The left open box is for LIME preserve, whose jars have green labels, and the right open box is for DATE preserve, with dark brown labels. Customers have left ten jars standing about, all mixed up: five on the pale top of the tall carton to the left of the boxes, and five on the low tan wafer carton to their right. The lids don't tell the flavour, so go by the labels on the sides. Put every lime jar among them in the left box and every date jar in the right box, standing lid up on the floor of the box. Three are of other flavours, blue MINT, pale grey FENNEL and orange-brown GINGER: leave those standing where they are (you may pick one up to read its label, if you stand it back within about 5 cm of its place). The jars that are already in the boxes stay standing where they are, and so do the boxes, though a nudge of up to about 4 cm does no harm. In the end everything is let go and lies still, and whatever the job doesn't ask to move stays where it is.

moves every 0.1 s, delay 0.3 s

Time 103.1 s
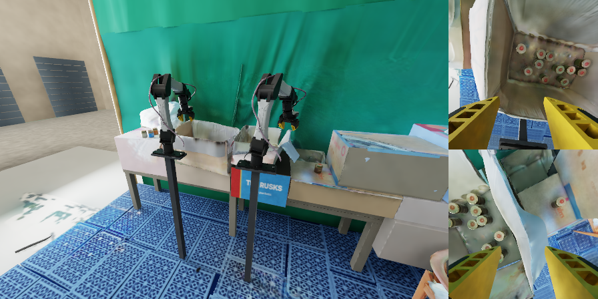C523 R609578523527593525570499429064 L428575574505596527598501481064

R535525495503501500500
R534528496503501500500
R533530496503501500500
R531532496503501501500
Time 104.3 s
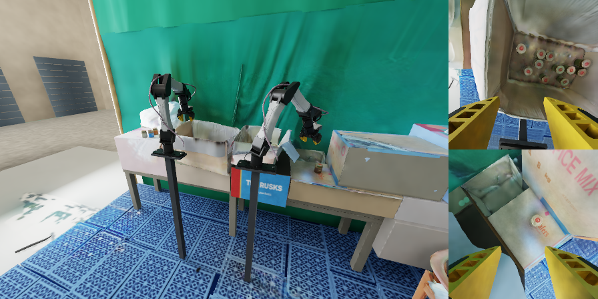C523 R646599515541587528557499418064 L428575574505596527598501481064

R528540500503504498500
R528537500503504498500
R526533501503504498500
R523528501502504498500
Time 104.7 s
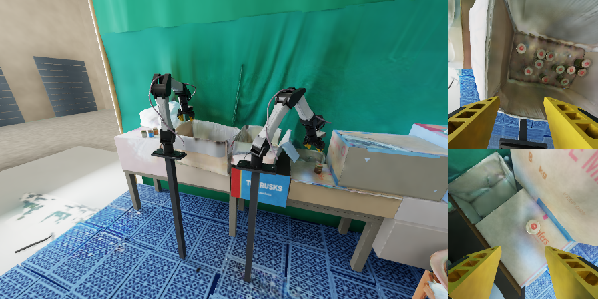C523 R654612514544585527553499415064 L428575574505596527598501481064

R519523502502503498500
R517520501502503498500
R513514501
R511514500
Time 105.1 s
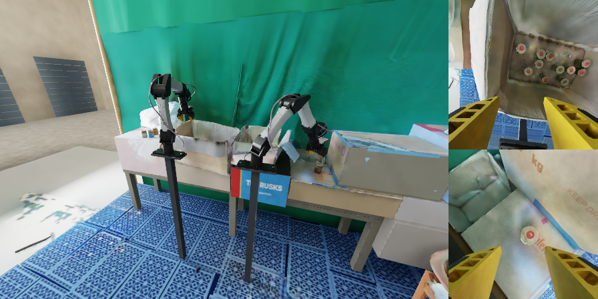C523 R661622514547584527550500413064 L428575574505596527598501481064

R510514501
R510515501
R509516500
R508516500
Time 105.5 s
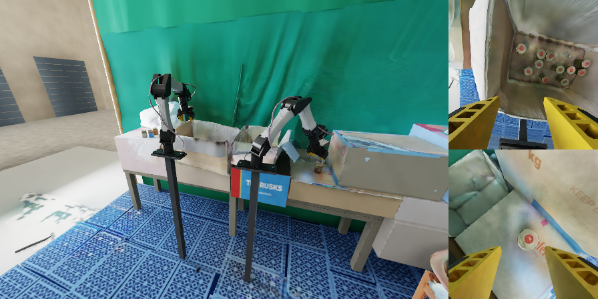C523 R663625514549583527549500413064 L428575574505596527598501481064

R509515500501501499500
R508513501
R507511501
R507509501
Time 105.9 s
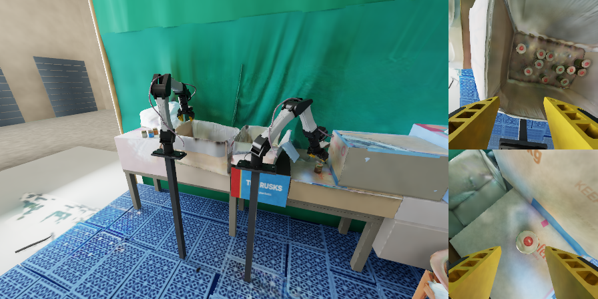C523 R664628514549583527548500412064 L428575574505596527598501481064

R507507501
R507507501
R507507501
R507507500
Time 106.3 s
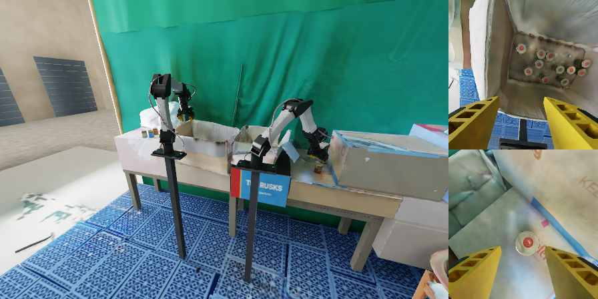C523 R664629514549583527548500412064 L428575574505596527598501481064

R504507499
R502504500
R501501501
R501499502
hold
